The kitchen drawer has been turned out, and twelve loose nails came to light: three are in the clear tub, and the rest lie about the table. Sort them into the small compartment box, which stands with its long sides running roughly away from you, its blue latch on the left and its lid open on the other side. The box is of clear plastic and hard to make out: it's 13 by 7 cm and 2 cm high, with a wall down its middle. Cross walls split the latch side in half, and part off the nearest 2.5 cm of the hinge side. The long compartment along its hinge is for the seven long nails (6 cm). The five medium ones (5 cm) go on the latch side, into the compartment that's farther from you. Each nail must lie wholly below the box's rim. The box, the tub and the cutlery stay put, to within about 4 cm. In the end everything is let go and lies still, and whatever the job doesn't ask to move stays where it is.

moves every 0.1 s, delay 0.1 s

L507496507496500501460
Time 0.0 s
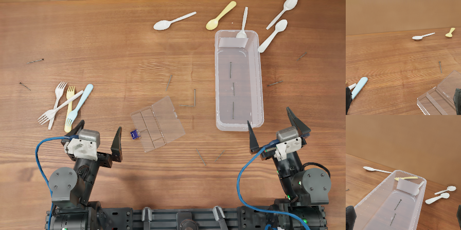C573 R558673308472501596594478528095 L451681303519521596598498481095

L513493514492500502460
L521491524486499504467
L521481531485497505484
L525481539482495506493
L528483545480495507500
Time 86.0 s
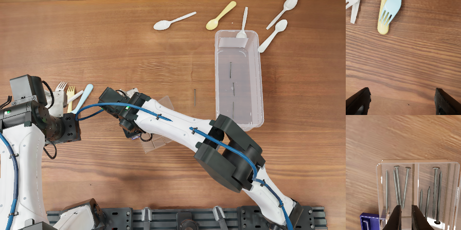C573 R476718314498598519592495538009 L426690300498599515598499519060

R503430519502506508500
R521440525499510508540
R535448529496512508540
R547461533494515508520
R553470534493515507500
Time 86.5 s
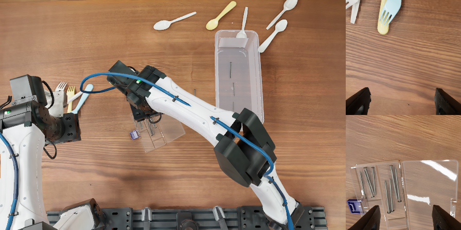C573 R490704325501599514597496523049 L426690300498599515598499519060

R552482530493514506500
R549493525493512505500
R538508517493510504500
R529519510493508503500
R515524503493505502500
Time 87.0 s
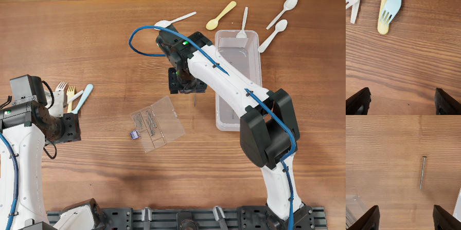C573 R513706338502600505600498498050 L426690300498599515598499519060

R504528499494503502500
R497520495495501502500
R495509495497500503500
R494500497499499503500
R493498497499499503500
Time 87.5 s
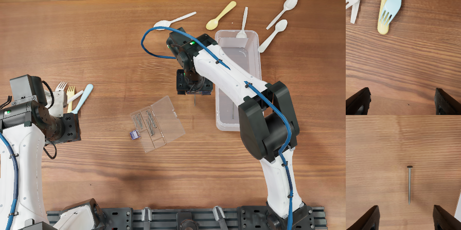C573 R515714338503600501600497496050 L426690300498599515598499519060

R494497497499499503500
R494497497499499503500
R495497498
R496497499
R498497500
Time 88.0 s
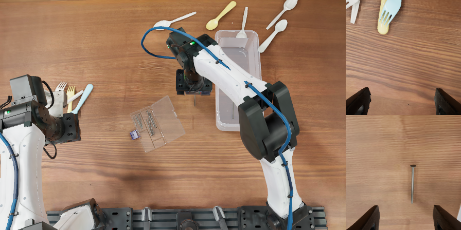C573 R514714337501600500600499496050 L426690300498599515598499519060

R498497500
R499497500
R499498501
R499498501
R499498501
R500498501
R499498501
R499498501
R499498501
R499498501
R500498501
R500498501
R500498501
R500498501
R500498501
R500498501
R501506501500501500491
R502513501500501500491
R503519500500501500495
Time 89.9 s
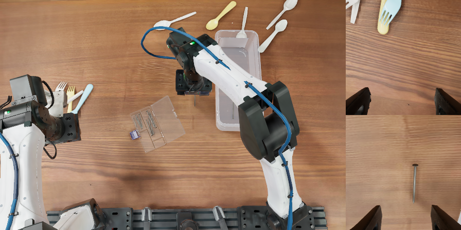C573 R513714338500600501600500496042 L426690300498599515598499519060

R506524496
R507525493497502498500
R507524494497502498500
R507523494496502498500
R507523494496502498500
